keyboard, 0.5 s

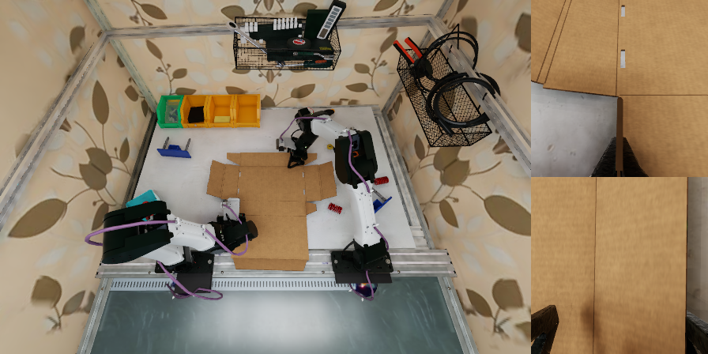R 77 814 535, -44 89 -11, 1 13 99, 71. L -148 815 304, 0 58 82, 100 4 -3, 2. Camera 840, -3 87 49, 100 4 0

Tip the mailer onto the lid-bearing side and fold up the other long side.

R> f6 w2 i4 x56 L> d2 r1 s1 x2
